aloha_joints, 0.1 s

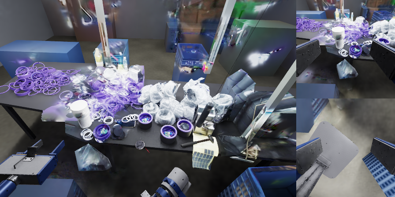R joints -93 99 42 -99 -10 94 6, 279 -29 131, 13 11 -99, 63 -77 0, 86. L joints -44 -88 109 -145 32 34 -21, 449 391 349, 93 -2 -36, -2 -100 0, 86. Torso joints 692. Base. Head 0 41. Camera 115 -3 896, 76 -2 -64, 0 -100 3
[-0.773, -1.536, 1.901, -2.539, 0.557, 0.585, -0.361, 1.00, -1.624, 1.736, 0.737, -1.722, -0.172, 1.635, 0.111, 1.00, 0.692, 0.000, 0.000, 0.000, 0.000, 0.717]

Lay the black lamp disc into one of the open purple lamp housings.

[-0.773, -1.536, 1.901, -2.539, 0.557, 0.585, -0.361, 1.00, -1.624, 1.736, 0.737, -1.723, -0.172, 1.635, 0.111, 1.00, 0.692, 0.010, 0.001, -0.001, 0.000, 0.717]
